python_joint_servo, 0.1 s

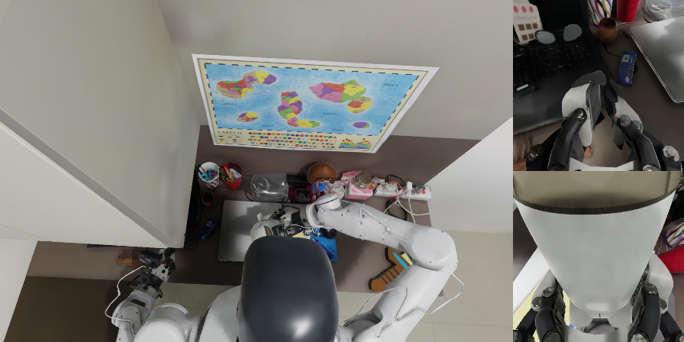R joints 27 -52 -45 -104 -48 -28 -23, 337 3 168, -17 82 -54, 84 41 35, 76. L joints 147 -82 -122 -130 66 -35 3, 247 342 139, 92 -28 -29, -29 -96 0, 0. Camera 68 41 1277, 41 1 -91, 6 -100 1
right.servo_j([0.471, -0.913, -0.789, -1.814, -0.838, -0.480, -0.395])
right.gripper.move(0.076)
left.servo_j([2.562, -1.423, -2.136, -2.275, 1.153, -0.608, 0.058])
left.gripper.move(0.000)

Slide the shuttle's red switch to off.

right.servo_j([0.425, -0.885, -0.786, -1.785, -1.015, -0.391, -0.540])
right.gripper.move(0.036)
left.servo_j([2.545, -1.399, -2.121, -2.270, 1.152, -0.631, 0.061])
